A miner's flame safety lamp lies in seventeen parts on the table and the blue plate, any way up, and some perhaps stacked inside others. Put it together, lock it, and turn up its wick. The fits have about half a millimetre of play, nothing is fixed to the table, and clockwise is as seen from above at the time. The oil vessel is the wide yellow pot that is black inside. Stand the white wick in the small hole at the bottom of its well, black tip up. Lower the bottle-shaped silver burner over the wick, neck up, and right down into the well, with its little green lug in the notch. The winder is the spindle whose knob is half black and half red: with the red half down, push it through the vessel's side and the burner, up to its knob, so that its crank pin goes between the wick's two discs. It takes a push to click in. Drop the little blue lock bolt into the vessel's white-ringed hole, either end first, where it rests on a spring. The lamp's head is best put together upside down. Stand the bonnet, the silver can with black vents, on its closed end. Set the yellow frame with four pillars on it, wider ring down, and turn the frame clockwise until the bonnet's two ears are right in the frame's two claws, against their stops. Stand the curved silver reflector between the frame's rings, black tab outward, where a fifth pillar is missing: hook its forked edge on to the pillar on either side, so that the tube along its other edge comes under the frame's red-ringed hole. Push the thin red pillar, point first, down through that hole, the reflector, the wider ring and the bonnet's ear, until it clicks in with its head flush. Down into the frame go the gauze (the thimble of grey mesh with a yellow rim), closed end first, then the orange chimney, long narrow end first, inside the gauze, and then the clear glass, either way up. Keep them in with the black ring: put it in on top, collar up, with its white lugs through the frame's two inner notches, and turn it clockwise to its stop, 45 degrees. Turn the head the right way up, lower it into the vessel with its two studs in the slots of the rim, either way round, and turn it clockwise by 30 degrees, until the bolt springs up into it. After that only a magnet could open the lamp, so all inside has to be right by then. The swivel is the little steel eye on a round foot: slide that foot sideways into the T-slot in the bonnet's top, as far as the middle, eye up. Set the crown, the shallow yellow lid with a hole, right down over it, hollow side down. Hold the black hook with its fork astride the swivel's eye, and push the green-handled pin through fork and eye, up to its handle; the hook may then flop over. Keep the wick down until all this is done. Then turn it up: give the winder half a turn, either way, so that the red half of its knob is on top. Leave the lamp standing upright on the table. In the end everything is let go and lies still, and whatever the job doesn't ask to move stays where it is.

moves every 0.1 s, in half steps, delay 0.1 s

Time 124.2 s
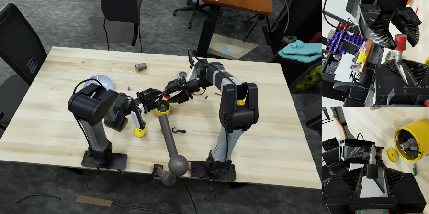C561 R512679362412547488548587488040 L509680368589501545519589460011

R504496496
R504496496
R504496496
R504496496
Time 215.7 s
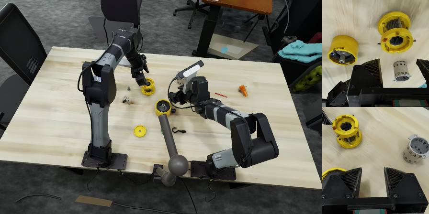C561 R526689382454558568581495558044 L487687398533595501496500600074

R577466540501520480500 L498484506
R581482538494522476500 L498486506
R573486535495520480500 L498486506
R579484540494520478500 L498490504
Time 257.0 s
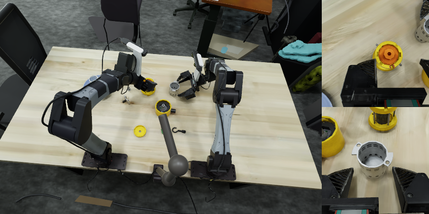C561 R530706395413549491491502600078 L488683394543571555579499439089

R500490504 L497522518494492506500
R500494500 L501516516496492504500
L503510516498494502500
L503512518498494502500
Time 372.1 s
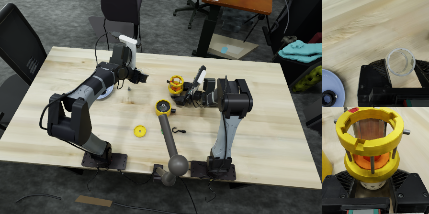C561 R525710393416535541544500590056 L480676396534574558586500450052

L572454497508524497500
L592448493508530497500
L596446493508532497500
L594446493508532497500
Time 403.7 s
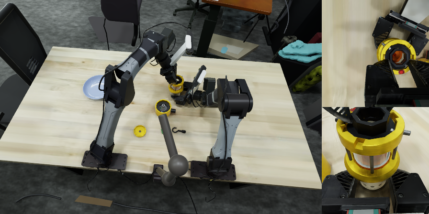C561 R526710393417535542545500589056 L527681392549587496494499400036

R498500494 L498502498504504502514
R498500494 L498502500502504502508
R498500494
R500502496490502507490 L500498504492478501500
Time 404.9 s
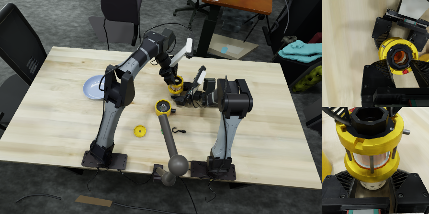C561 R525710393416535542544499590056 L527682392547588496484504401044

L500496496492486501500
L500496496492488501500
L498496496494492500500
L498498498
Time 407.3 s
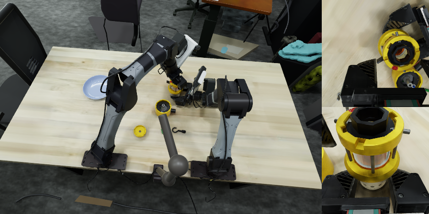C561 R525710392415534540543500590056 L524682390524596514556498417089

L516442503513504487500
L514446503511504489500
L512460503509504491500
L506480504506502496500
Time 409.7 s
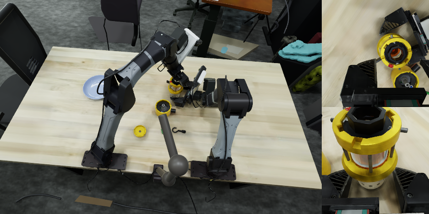C561 R526710393416535542545499589078 L526674391529594520555501417089

R496496494 L500506500
R496496494 L500504500
R496496494 L498504500
R496496494 L500504500
R496496494 L500504500
R498496496 L500504500
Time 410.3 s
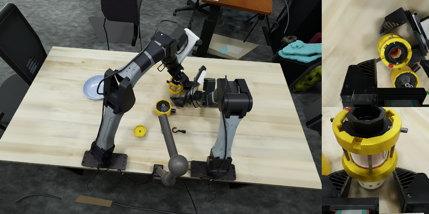C561 R526710393416535542544500590078 L526674391529594520555501417089

hold
hold
hold
hold
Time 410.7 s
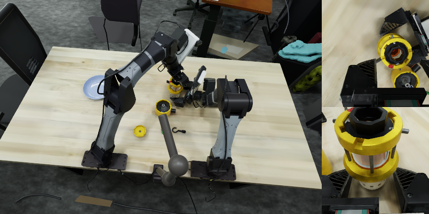C561 R525710393415534541544500590078 L526675391529594519555500417089

L496510496496500502500
L491522491494500504500
L493538492494500504500
L495550492494500504500
L498546494
L498534494
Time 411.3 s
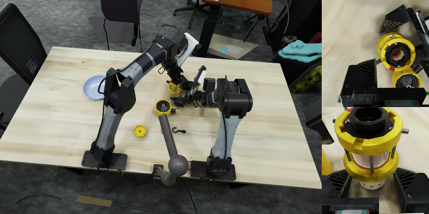C561 R525710393415534541544500590078 L526681391527595517555500417089

L498524494
L500516494
L500512494
L502506498502500498500
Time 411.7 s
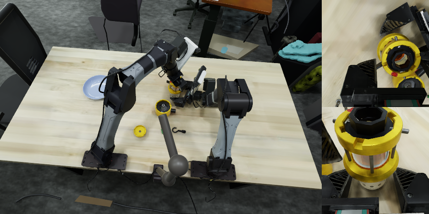C561 R525710393415534541544500590078 L526686391526595517555499417089

L506500504504498496500
L508496505506498496500
L504496500
L500498494
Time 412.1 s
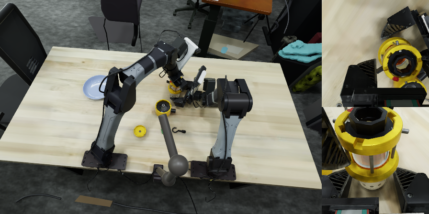C561 R525710393415534541544500590078 L528687392528594519555500417089

L497496492
L498494494
L500492496
L500492494
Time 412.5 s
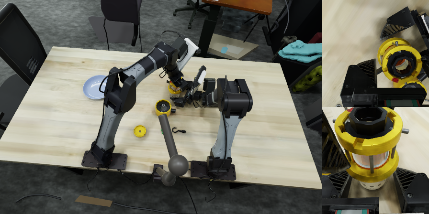C561 R525710393415534541544500590078 L528687392528594518555500416089

L500490496
L500490496
L500486500
L498484500
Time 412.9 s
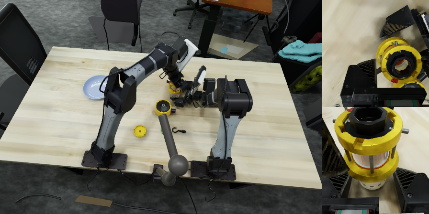C561 R525710393415534541544500590078 L528689391527595518555500417089

L500484500
L500488500
hold
hold
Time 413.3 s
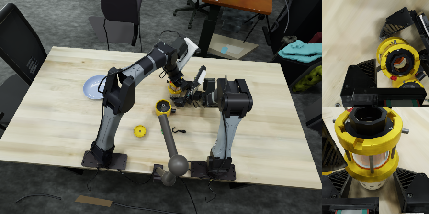C561 R525710393415534541544500590078 L528686391529594519556500417089

hold
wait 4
L500502500498502500460
L500504502498502500460
L500502500498502500460
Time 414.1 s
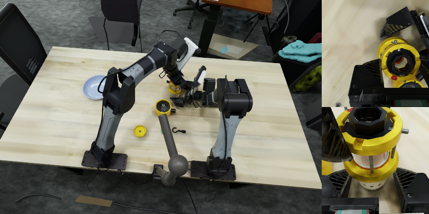C561 R525710393415534541544500590078 L528686391528594519556500417072

L500502502498500500460
L500502502500500500460
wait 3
R505492492 L504492506502500498490
R511484483502500502500 L507480512504500496490
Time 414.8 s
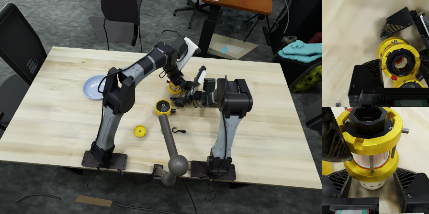C561 R525710392415534541544501590078 L528686391528594519556500417072

R521480482 L509480511
R531478488 L509482511506500496490
R543478485 L511482511506500494490
R545476479508498501500 L509482511506500494490
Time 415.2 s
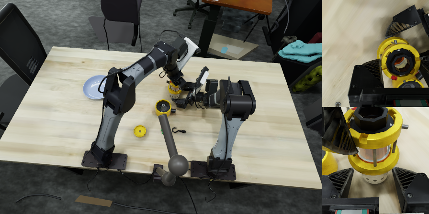C561 R528708389416535541545503589078 L528686391528594519556500417072

R554468472510496501500 L509482511506500496490
R562464465510494501500 L511482511506500496490
R564446477514494501500 L509482511506500494490
R562432491522494498500 L507484510506500496490
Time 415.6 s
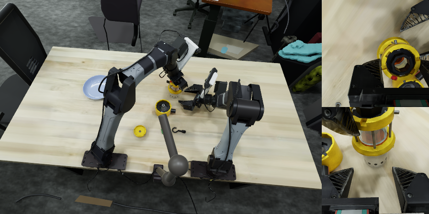C561 R538706384416536541547509588078 L528686391528594519556500417072

R547430509526492496500 L507484508504500496490
R549430510526492496495 L504456504510504495490
R554436500520494497500 L502426502516508493490
R544448501520496497500 L500430498514508495490
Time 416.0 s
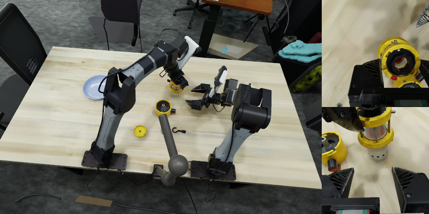C561 R546699380416537540546511588075 L529684393529593521555501417072

R545448511516498495500 L491452489522514498490
R547446511504502498500 L489470481530520498490
R548456519490508503500 L486474475536524499490
R540468529484512507500 L482474467536524501490
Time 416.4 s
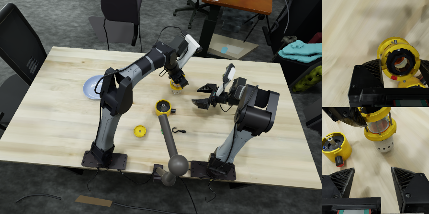C561 R553693378416538539548517586074 L529682394533590528550509414072

R531470534475514510500 L486470473540526501490
R529472534463518515500 L484468477544528501490
R531472536457522517500 L482466477548530500490
R533474538453524520500 L482466477550530500490
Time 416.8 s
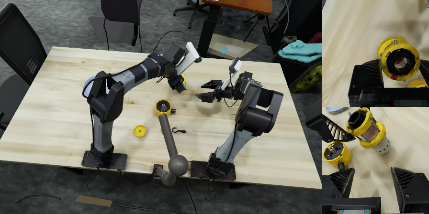C561 R556686381417540539552530580074 L530681391540582540538525411072

R533474536451524520500 L486468473548532500490
R533474538451524520500 L492470469548534498490
R533472538451526520500 L484472477548530498490
R533472538451526520500 L475472486550528500490
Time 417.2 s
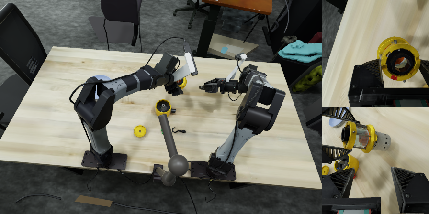C561 R560680385418542538556553564074 L530679389550569552526545415072

R533474536451524520500 L475472486548526500490
R533476538453524520500 L483472481548528500490
R533478538455524517500 L485470481548530498490
R531476536455524517500 L487470481550530498490
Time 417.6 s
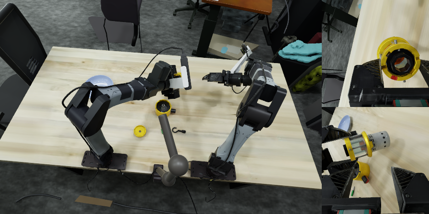C561 R563674388418544537556571542074 L529678388559555559516564425072

R531476536453524518500 L488470477550530498490
R533478536453524520500 L490470475550530498490
R533480536455524519500 L492490475544532501490
R533480536455524517500 L494508476542532503490
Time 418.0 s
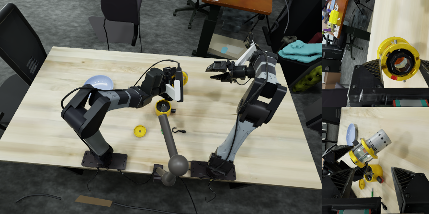C561 R566667392418545535553583517074 L528677387568539562508580441072

R510486531455520517500 L494506474542534503490
R488492527455514517500 L496512472542534505490
R458504507455510519500 L496518470538532505490
R433512495461506521500 L498514468536530503490
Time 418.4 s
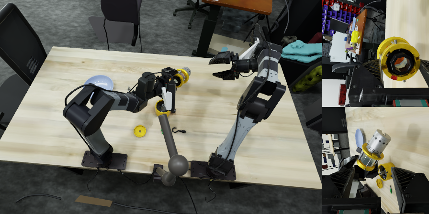C561 R567662394417546533546589492074 L528675386578523559502592461072

R429514485465504521500 L498510470528526504490
R433512483469502518500 L498508472526524504490
R445504490479502514500 L498504474524520502490
R452504496483502511500 L496504476522518500490
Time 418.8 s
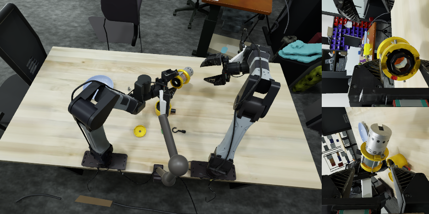C561 R557667392414545525538588473074 L528675384584514552499597475072

R456506495485502509500 L494506478516516501490
R462504497487502509500 L493508480514514501490
R468500496491500509500 L493508480512510501490
R476494498494500506500 L495506480508508501490
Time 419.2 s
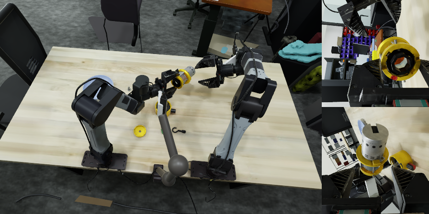C561 R551670390413545521536586464074 L529675384587509548498599484072

R484490501 L494502478512510501490
R488488503 L494498478518512499490
R490486503506498504500 L496494476522514496490
R490486503506498504500 L496498474520514499490
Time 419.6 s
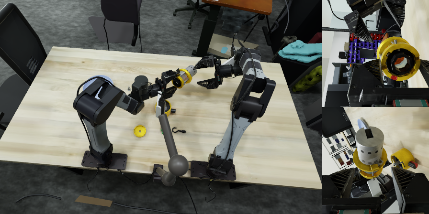C561 R550671390413545520534585461074 L529673383589504544499600492072

R488486503506498504500 L496504476514512501490
R490488503506498504500 L494506478510508501490
R492492501 L493506484506504502490
R498496500 L491506487
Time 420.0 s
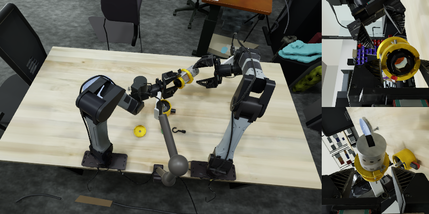C561 R549670390412543521534587463074 L530672381592501540500600499072

L489506489
L489508491
L489506491
L491506493
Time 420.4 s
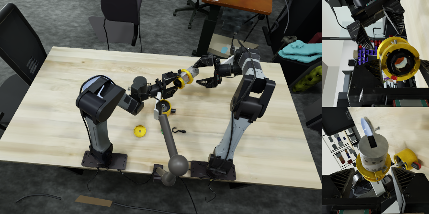C561 R549669390412542521533587463074 L530672381592501539500600499072

L494502494
L496498496
L498496498
L500494500
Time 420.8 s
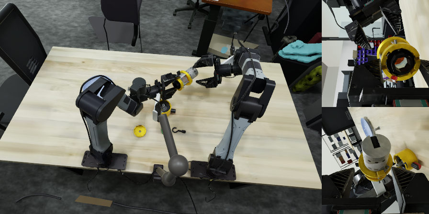C561 R549669390412542521533587464074 L529673380592501539499600499072

L500494500
R486514505 L500494500
R475522508496500500500 L500494500
R468524504492500503500 L500494500
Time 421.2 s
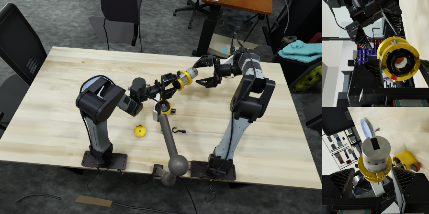C561 R548670391412542521534588466074 L529673380592501539499600499072

R468518500490500503500 L500494500
R474514502492502503500 L500494500
R476510502492502503500 L500494500
R482504501492502503500 L500494500
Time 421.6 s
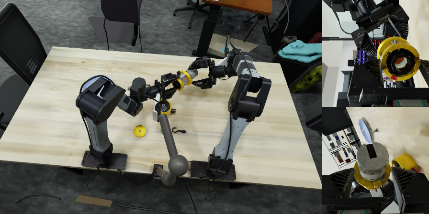C561 R543674392412542520534587465074 L529673380592501539499600499072

R484502501494502502500 L500496500
R484502503 L500496500
R482504501 L500496500
R480504499494502502500 L500496500
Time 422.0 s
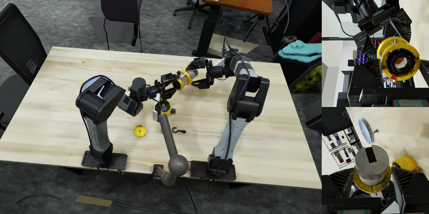C561 R541676393412542520534587465074 L529673380592501539499600499072

R484500499494502502500 L500496500
R490498499494502502500 L500496500
R496496498 L500496500
R498496500 L500496500
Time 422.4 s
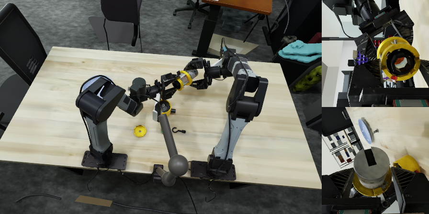C561 R539676393411542519533587463074 L529673380592501539499600499072

R498496500 L500496500
R498496500
R498496500
hold
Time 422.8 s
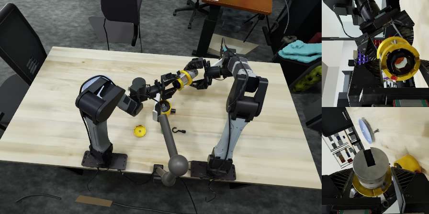C561 R539676393411542519533587463074 L529673380592501539499600500072

hold
hold
R498502500500500500460
R500500500500500500460
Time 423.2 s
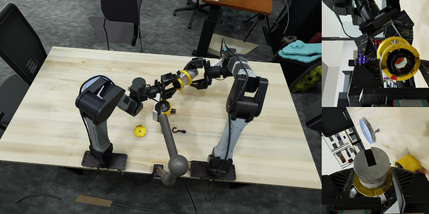C561 R539676393411542519532587462065 L529673380592501539499600500072

R500502500500500498460
R500502500500500498460
R500502500500500498460
hold
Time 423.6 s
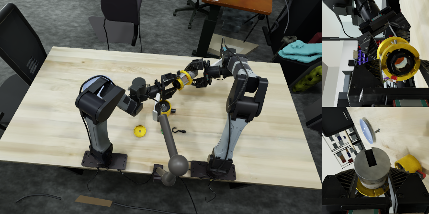C561 R539676393411541520532587463056 L529673380592501539499600500072

L500500500500500500518
L500500500500500500518
L500500500500500500516
L500512502
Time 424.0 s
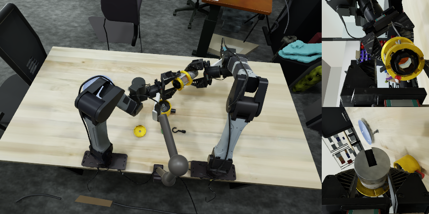C561 R539676393412543520533586462056 L529671379592499539500600502089

R498496498 L500512502
R498496498 L500512502
R498496498 L500512502
R498496498 L500510502
R498496498 L500510502
R498496500 L500510502
R498496500 L500508502
R498496500 L500508502
R498496500 L500508502
R498496500 L500508502
R498496500 L500508502
R500496500 L500508502
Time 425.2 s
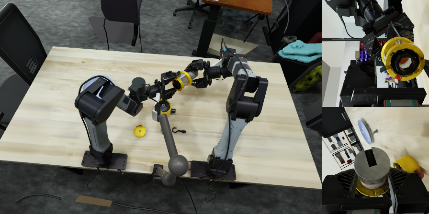C561 R539677393412543519534586462056 L529671379592500539500600501089

R500496500 L500506502
R500496500 L500506502
R500496500 L500506502
R500496500 L500506502
R500496500 L500506502
R500496500 L500504500
R500496500
R500494502
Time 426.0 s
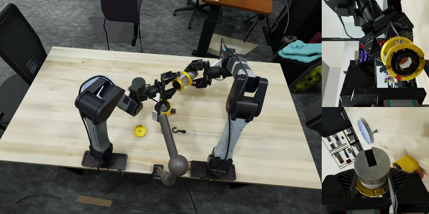C561 R539677393412543519534586463056 L529672379592500539500600501089

R500494502
R500494502
R500494502
R500496502 L500484498502500496500
R500496502 L498466496506500494500
R500496500 L471470484506500496500
R500496500 L446472472506500496500
L429476463491498493500
R506502502 L431486457475498494500
R508506501 L449488462461496489500
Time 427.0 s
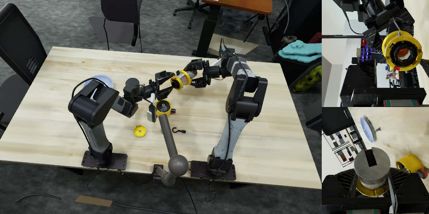C561 R538676393411541519532587462056 L521669378591498541502600501089

R504502502 L465498466449494488500
R491486491514492503490 L476514470441496488500
R481474481530482504490 L476516472439494488500
R474466474540476503490 L476496478443494484500
